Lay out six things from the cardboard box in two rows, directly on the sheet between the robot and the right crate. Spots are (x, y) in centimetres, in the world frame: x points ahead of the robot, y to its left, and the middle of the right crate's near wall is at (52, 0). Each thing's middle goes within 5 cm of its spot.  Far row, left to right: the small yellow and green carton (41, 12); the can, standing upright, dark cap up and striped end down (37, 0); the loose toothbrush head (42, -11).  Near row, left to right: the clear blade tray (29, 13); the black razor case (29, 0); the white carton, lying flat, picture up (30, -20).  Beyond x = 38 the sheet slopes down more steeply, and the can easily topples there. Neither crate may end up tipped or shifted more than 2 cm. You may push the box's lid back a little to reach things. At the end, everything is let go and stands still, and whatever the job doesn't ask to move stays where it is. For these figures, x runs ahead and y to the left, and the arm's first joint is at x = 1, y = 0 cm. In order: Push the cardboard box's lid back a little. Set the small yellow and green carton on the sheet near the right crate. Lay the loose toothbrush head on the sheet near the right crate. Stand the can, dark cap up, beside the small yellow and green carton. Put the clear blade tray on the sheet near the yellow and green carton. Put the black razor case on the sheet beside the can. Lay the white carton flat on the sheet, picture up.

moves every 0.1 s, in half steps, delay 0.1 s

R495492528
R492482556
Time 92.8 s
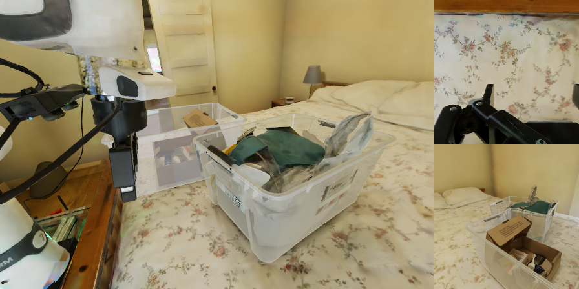C527 R453551313486599493464502593089e349450300

R489474584
R490474572
R487468574
R485464576
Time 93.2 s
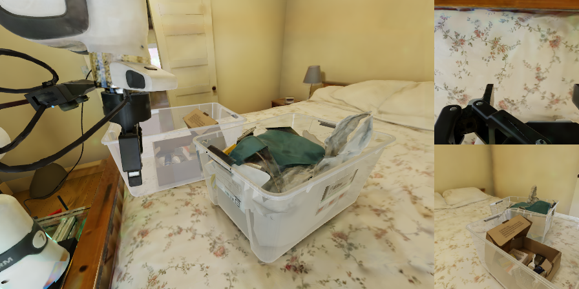C527 R452550322487599492462502593089e350450300

R482458589
R485464570
R487464574
R485464576
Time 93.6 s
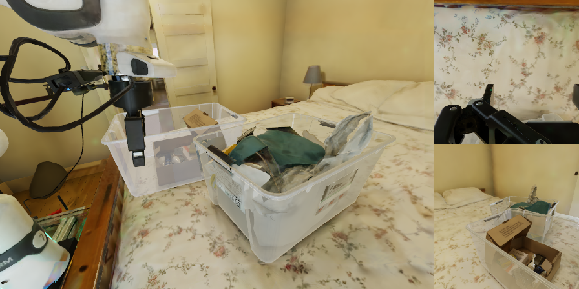C527 R451546333487599492462502593089e350450300

R485462590
R488468571
R489470575
R489472579500504504500
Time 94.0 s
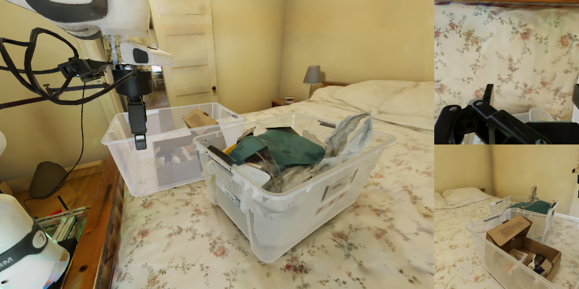C527 R449543343488599493462502593089e350450300

R487468591501504506500
R488474573501504506500
R488474577499504507500
R488476582498504505500
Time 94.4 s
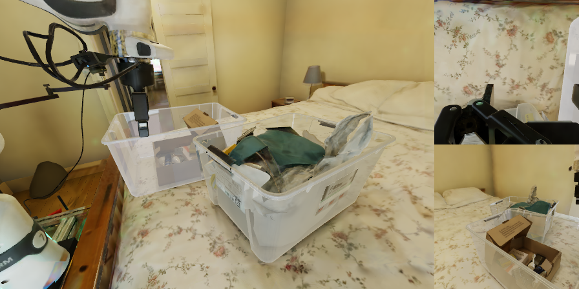C527 R447539354488599493463502593089e352449301

R485474596498504505500
R488478577498502505500
R487480580499502507500
R486482583501504506500
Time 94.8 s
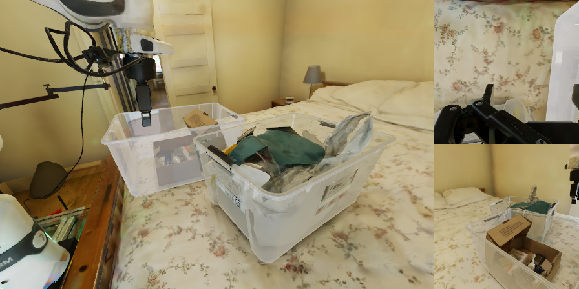C527 R446537365489599492462503593089e356448304

R485482594501504506500
R485484576501504506500
R485486581499504507500
R485488585499504507500
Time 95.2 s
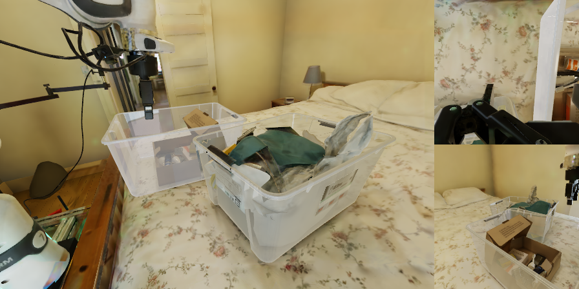C527 R444536376488599493463502593089e360447306

R482488598498504505500
R486490578498502505500
R483492582500502504500
R485494585501504506500
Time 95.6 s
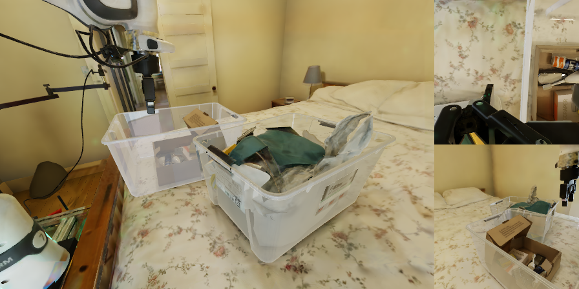C527 R441535387488599492462503593089e365446310

R483496599501504506500
R487496580500504504500
R488500586
R487502591
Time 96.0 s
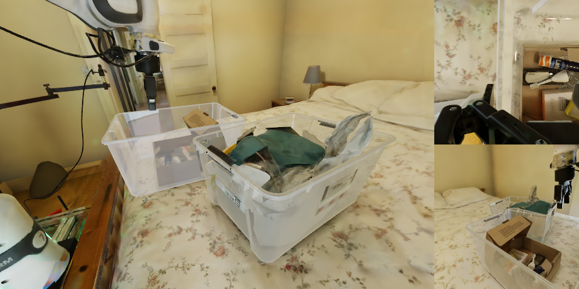C527 R439535398487599492463503593089e370446314

R486504602
R491504583
R494512586
R497518589
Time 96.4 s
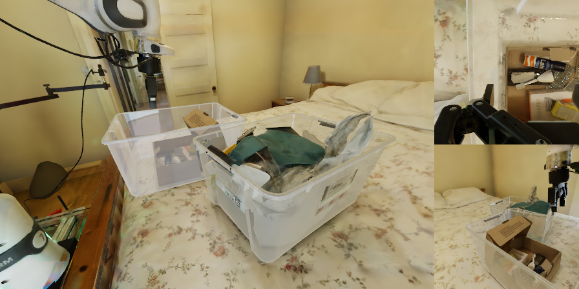C527 R435536409486599492463502593089e376446319

R497524597
R500518579
R502530578501502497500
R503540577504502494500
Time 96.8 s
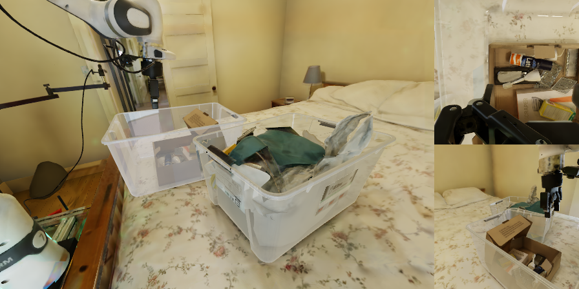C527 R433540420485599492463502593089e382447324

R502550584504504489500
R500538565503504492500
R500550559504504489500
R504560555506504489500
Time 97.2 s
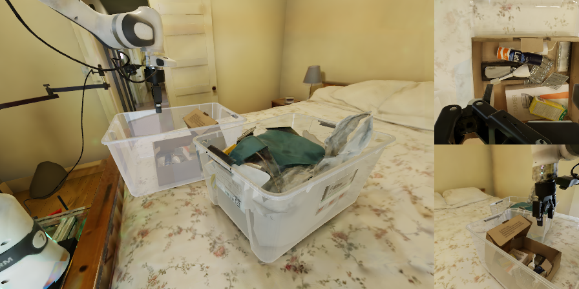C527 R432547429489599494464501593089e387449329

R507570551505504487500
R504562538504502489500
R503558531502502490500
R502548525505504491500
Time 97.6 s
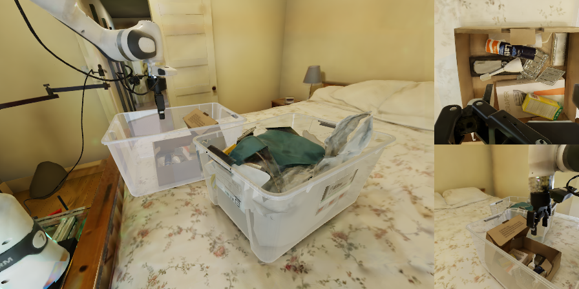C527 R433556435493600497464501593089e391451333

R503542523505504491500
R502538519503504492500
R503532516503502492500
R502526514503502492500
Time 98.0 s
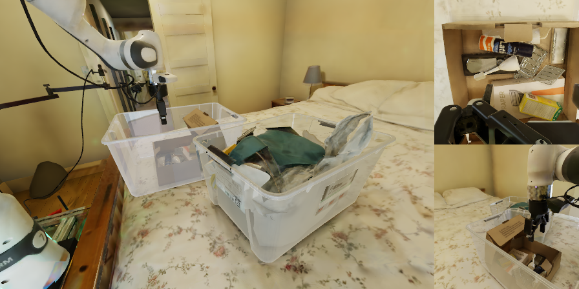C527 R433562438496600498465500594089e393452335

R504524514501502493500
R503522512502502495500
R503520512502502495500
R503520512502502495500
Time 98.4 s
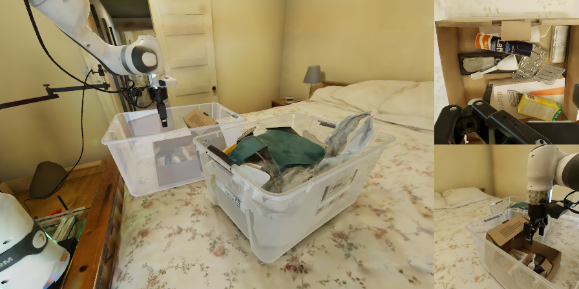C527 R433565439498600499465500594089e394453336

R504516509502502495500
R503510507
R505506507
R504502505
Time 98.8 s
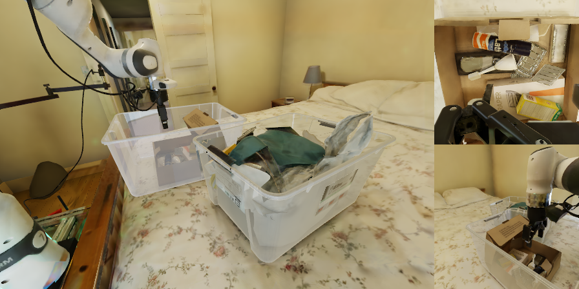C527 R433567440498600499465500594089e395453337

R504502505
R503502503
hold
hold
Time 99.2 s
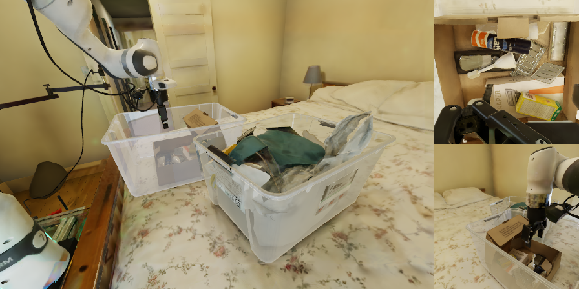C527 R433567441500600500465500594089e395453337

hold
hold
hold
hold
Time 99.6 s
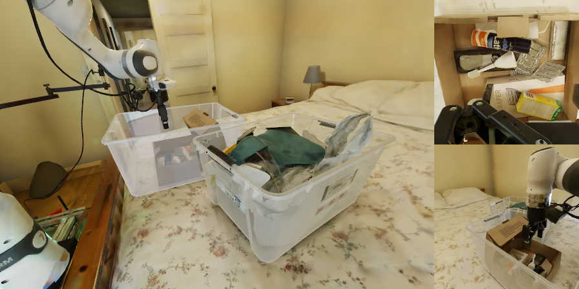C527 R433567440500600500466500594089e395453337

hold
R527508508500498500500
R555518515500494500500
R578526524500492500500
R569524527501492502500
R574522533502492504500
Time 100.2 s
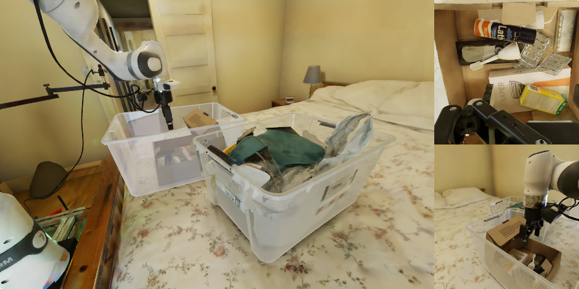C527 R440570441502600499465501594089e398455339

R580520537502490504500
R577514536502490504500
R582508538500492504500
R584504537500494504500
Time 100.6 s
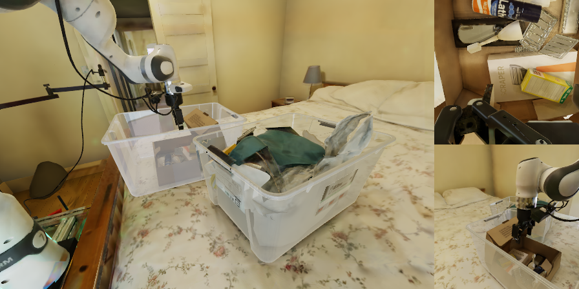C527 R450573444502600500463500593089e404459343

R574500533498494505500
R562498527496494506500
R546496519496494506500
R535494515497496503500
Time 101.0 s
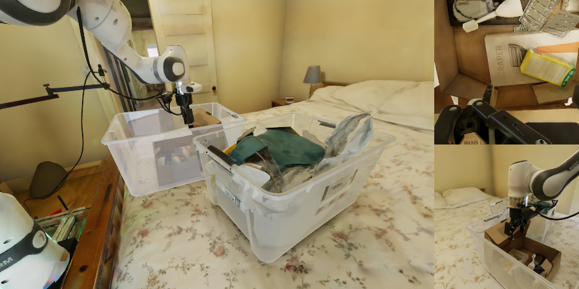C527 R460574449502600501462500593089e410464347

R526492508497496503500
R517492504497496503500
R494494496496480502500
R474496492497466499500
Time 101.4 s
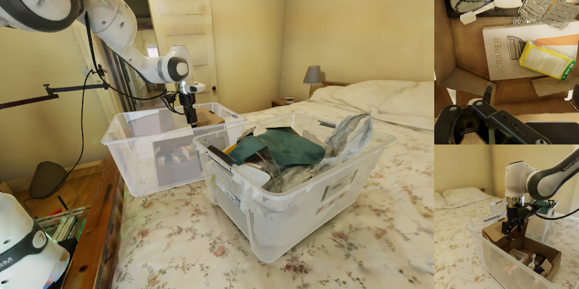C527 R462574450502600501462499592089e412466348

R457500491498454496500
R445502489500448496500
R445504489501444493477
R451504487501444493477
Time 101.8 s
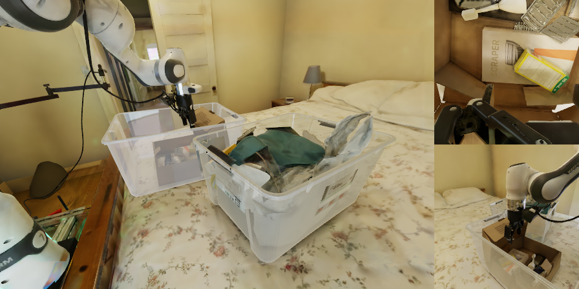C527 R457576451503600501444501583087e411465348

R463502486500444491480
R473500488503444492489
R481500491503444492500
R485500491503444492500
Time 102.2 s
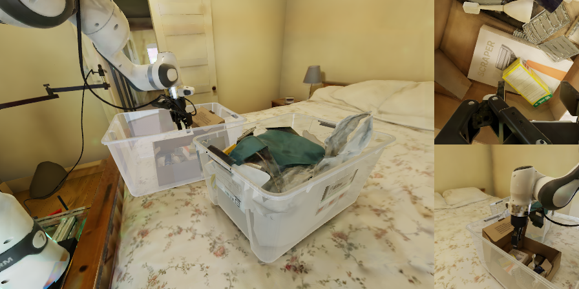C527 R451579452507600503424503565065e409464348

R488502492503444492500
R489504496503444492500
R490506498503444492500
R489506500503444492500
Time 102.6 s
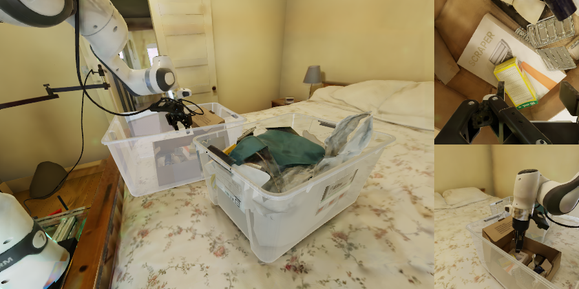C527 R449581452509599506412505546065e409463347

R492502497502460495500
R493502499502462495500
R496502500502462495500
R496502502502464495500
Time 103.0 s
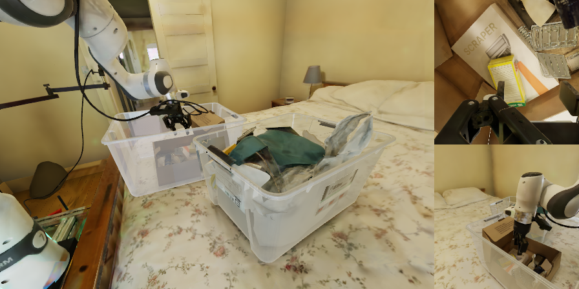C527 R447583453512599510403509524065e409463347

R496506502503462497500
R495508504503462497500
R496508506503462497500
R500504504502472499500
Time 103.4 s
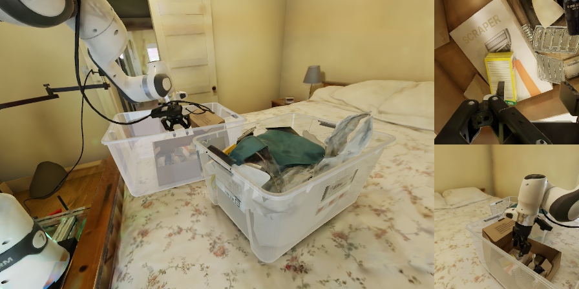C527 R446585454513598512401512507065e409463347

R501500502502482499500
R503496501503490501500
R504494500503492501500
R504494500503494501500
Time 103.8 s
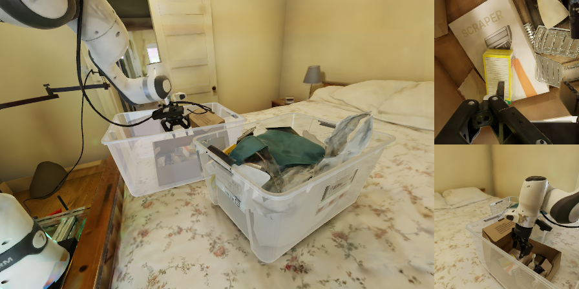C527 R446586454513598513401513500065e410464347

R504494498
R504496498
hold
hold
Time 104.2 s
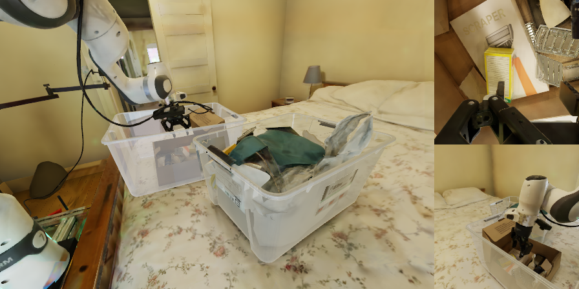C527 R446585454512598514401512498065e411464346

hold
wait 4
R517522510
R535544520
R540552522
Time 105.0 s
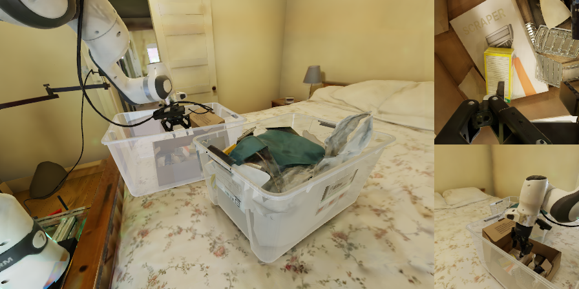C527 R446586454512598515401512497065e411464346

R551566532
R552568538
R548564540
R541560539
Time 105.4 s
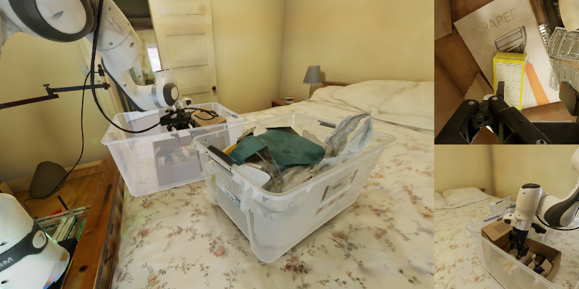C527 R452594455511598515401512497065e417470349

R534554533
R528546529
R522532525
R519526522
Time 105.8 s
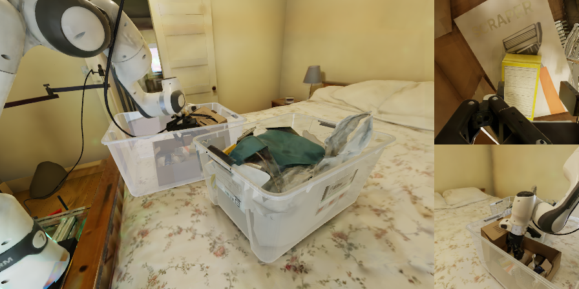C527 R456602458511598515401511498065e420476353

R515522520
R516522517
R514520516
R515520515
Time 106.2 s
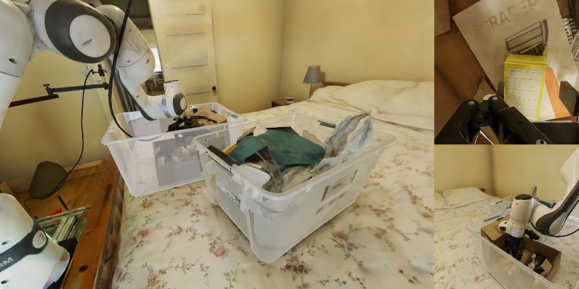C527 R457605459510598515401511497065e422478354

R515522515
R515518513
R513514514
R510510513
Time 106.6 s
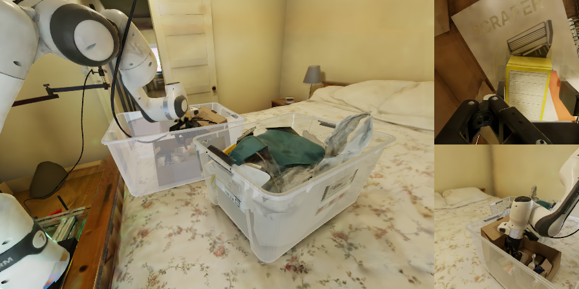C527 R458607459510598515401511497065e422480355

R510506513
R509504511
R511504510
R508504509
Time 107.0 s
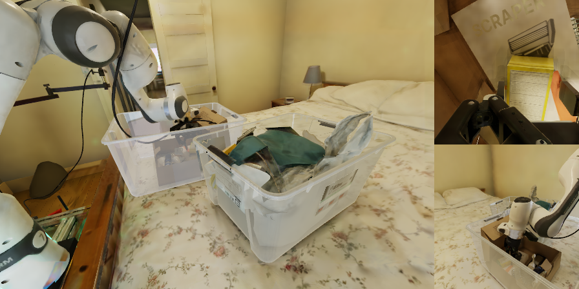C527 R458607460511598515401511497065e422480356

R505504507
R502502504
hold
hold
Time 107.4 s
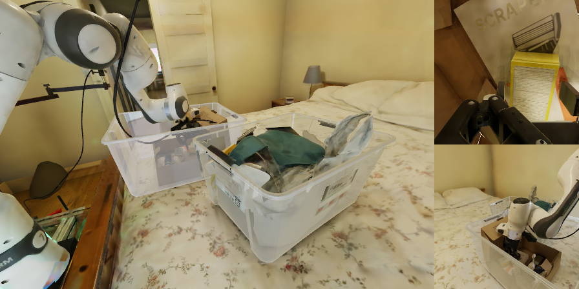C527 R459608461512598515401513497065e422481357

hold
R500500496
R498500496
R498500496
R498500496
R498500496
R498500496
R498500496498500501460
R498500496498500501460
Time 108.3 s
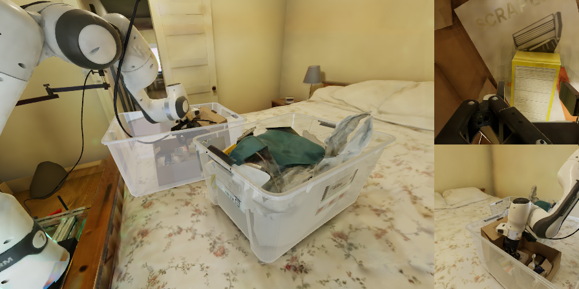C527 R459608461512598515401513498065e422481357

R498498496498500501460
R499498498498500501460
R499498498498500501460
R497498499498500501460
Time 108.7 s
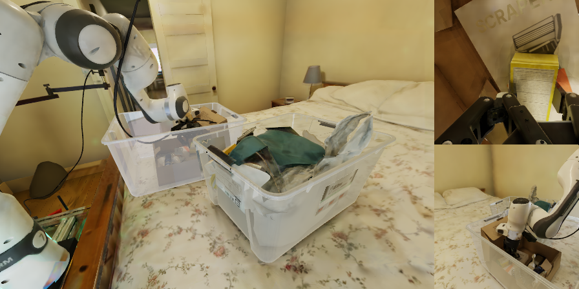C527 R459608461512598514401512498042e422481357

R498498501498500501460
R498498501500500500460
hold
hold
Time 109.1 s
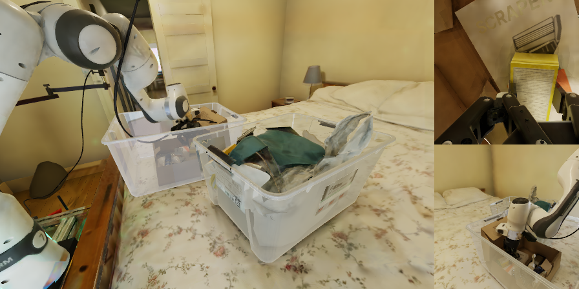C527 R459608460512598514401512498042e422481357

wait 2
R493476499
R488456497
R472430486
R460412469
R443402451
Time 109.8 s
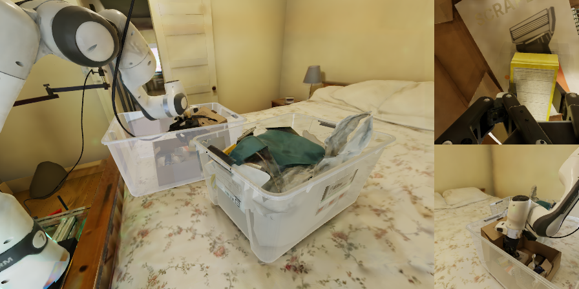C527 R457603462512598515401513497042e420479356

R433398433
R448424437
R467454445
R486480458
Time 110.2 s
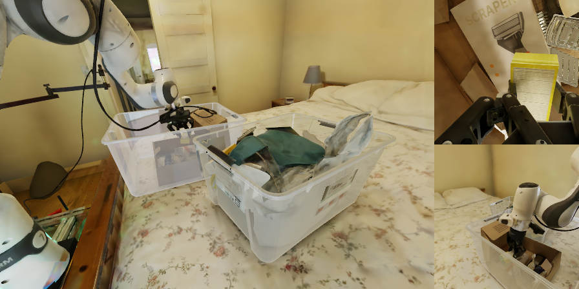C527 R449591458512598515401513497042e415469351

R495496469
R497500479
R499498483
R498494490
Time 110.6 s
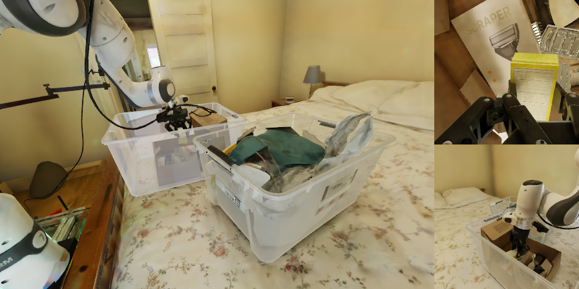C527 R448590455512598513401513497042e413466348

R498492495
R497494499
R499496503
hold
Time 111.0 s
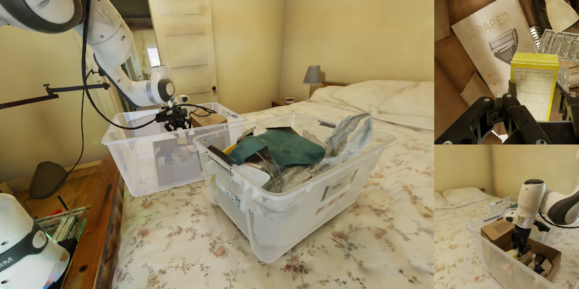C527 R448589453512598513401512498042e412465347

R502502504
R502504504
R502504504
R502502504
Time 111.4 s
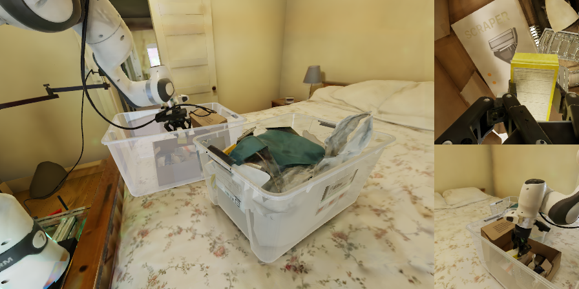C527 R448589454512598514401513498042e412465347

R502502504
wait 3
R503464477499510503490
R505424452499522503490
R505386426499532503490
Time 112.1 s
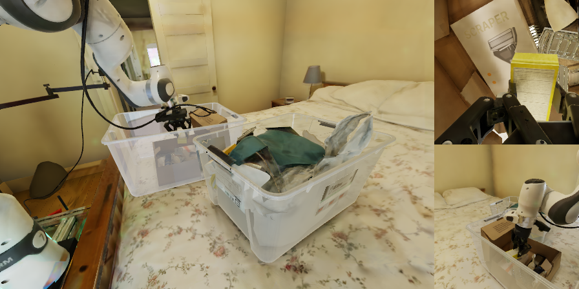C527 R448588454511598515401511500042e411464346

R503360403494536501490
R497352388491538500490
R490392408490528498490
R488396407491528500490
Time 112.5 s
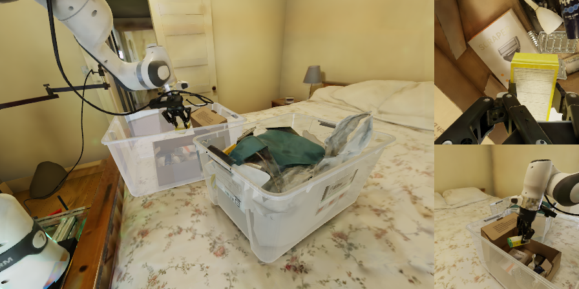C527 R451570445511598514402509517042e403456337

R488400403492532501490
R492388392493538503490
R496382377492544501490
R496380366492546501490
